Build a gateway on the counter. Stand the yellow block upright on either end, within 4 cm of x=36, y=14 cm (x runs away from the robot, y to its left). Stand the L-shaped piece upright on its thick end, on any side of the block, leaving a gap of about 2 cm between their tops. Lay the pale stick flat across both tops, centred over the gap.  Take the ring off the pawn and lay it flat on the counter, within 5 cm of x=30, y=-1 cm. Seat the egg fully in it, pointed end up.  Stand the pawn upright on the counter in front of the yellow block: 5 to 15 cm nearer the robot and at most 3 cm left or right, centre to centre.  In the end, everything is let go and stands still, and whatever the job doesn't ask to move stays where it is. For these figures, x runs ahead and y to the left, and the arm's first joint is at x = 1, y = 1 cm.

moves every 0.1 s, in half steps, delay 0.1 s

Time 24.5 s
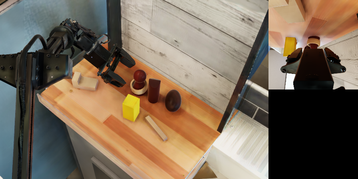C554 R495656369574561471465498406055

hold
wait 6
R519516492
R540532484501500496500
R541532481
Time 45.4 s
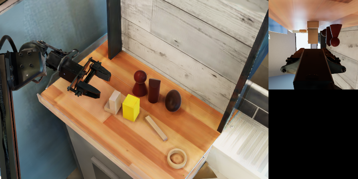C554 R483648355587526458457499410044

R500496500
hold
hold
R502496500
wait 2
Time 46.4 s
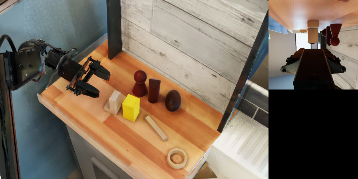C554 R482648355586527458456499410046

R547478521510502518506
R559480531512502520500
R561486526510504518500
R547488521509504513500
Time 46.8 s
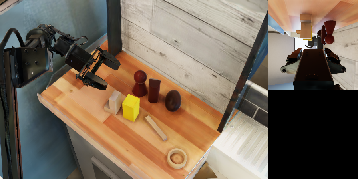C554 R488644360582540460458496410054

R538500517508502511500
R532510516506500511500
R531512512506502509500
R528512508505502505500
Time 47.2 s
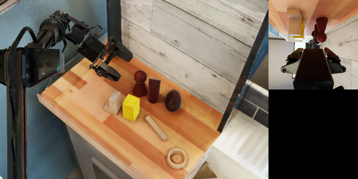C554 R494643364579549462458498409054

R524512507503502505500
R520512508
R520516506501502504500
R519516504501502506500
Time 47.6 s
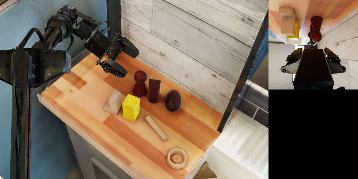C554 R497643366577552463457499410054

R519516504501500506500
R517510503
R510510500
R508510498
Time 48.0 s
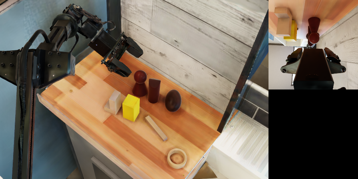C554 R499644367575555464457499410054

R506510499
R508508498
R507510496
R504508497
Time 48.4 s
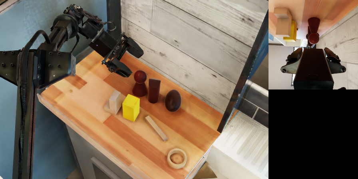C554 R500644367575555464457499410054

R504504497
hold
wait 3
R509520496500502498500
R520542490499502494500
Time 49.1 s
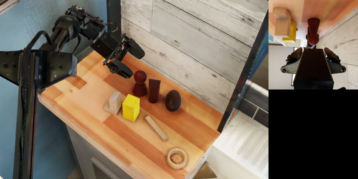C554 R500646367575555464458499409054

R522544487
R518538486
R514522491
R509514496
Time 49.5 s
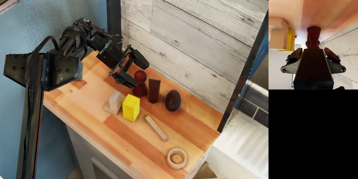C554 R503653365574556463456498410054

R504506499500500498460
R502502500502500498460
R502498500502500498460
R502496500502500500471
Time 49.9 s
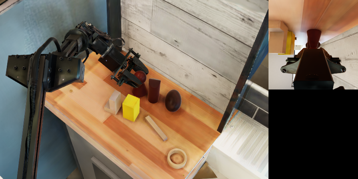C554 R504655365575555463456498410030

R502498500502500500471
R502498500500500498471
R502486502
R500476500
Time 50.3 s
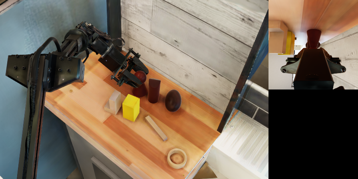C554 R504655365575555463456498410030

R498454500
R498436500498500502490
R501448504
R500474502
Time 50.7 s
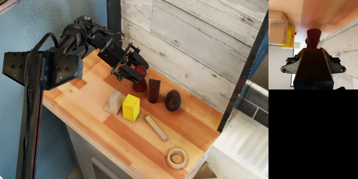C554 R504648366575556465458500409030

R498492498
R498494498
R500494498
R498494498
R500494498
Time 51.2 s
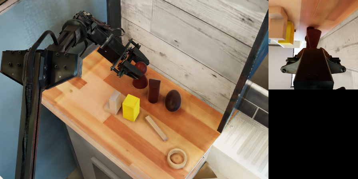C554 R504648365575556464457499410030

R500496500
hold
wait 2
R498482502508502498490
R494468501516502499490
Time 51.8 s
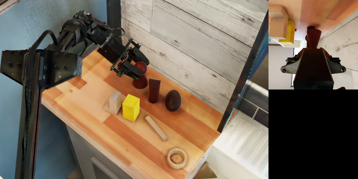C554 R504646365575556464457499410030

R480440490528502498490
R467418478538502498490
R456430466533500501490
R456454454521498504490
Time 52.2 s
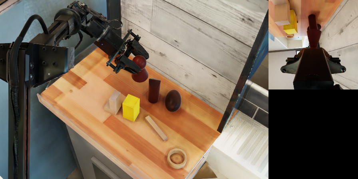C554 R502633359574560470452517414030

R453472452517496503490
R453496450511496502490
R455514448507496503490
R455524448503496504490
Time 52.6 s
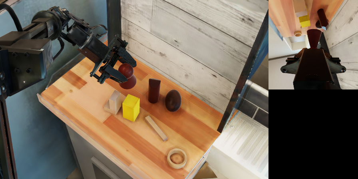C554 R494632347574563474452522415030

R463536457490494502490
R468550464478490501490
R472548473480490500490
R478558482480492500490
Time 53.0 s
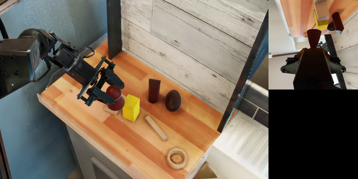C554 R490637340574561472454516412030

R481574486476494501490
R485566489480494500490
R489552494488496500490
R491546498492498500490
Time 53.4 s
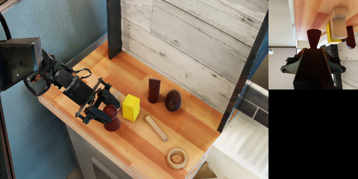C554 R488649336575556465456502410030

R492538500
R492528502
R492518502500498502518
R493510504502498502518
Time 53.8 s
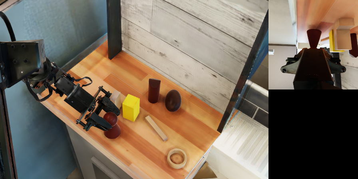C554 R488653335575555463456499410031

R493508504502498500514
R493508504
R493508504
R493508504
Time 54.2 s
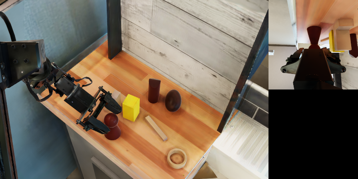C554 R488653336575555463456500410046

R494506501
R494490501
R492476500498500500500
R482450504
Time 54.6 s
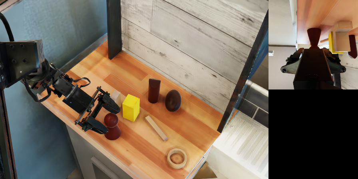C554 R487654336575555464457500410046

R475432507498500500500
R484448509
R491478506
R498494498
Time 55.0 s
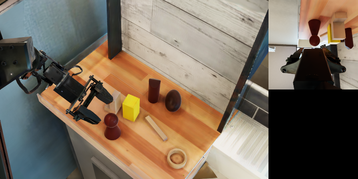C554 R484646337575555464457500410046

R500496498
R500494498
R498494498
R498496498
R500498500
hold
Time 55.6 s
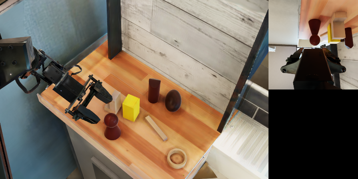C554 R483645337575555464457500410046

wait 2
R504490501506506509480
R506482501514510518480
R521478502521514522489
R535478503524518526500
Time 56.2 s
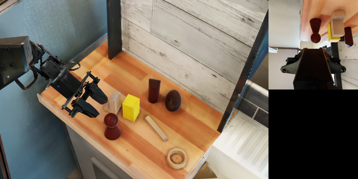C554 R482642338570562464454501411027

R551486502526522527500
R559492498526524527500
R565500497524524526500
R569504498524524526500
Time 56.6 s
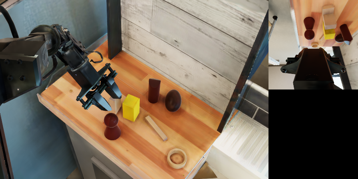C554 R489640339551580469444504418027

R569514498526524525500
R571520498526524525500
R571528496526524525500
R568540492524526526500
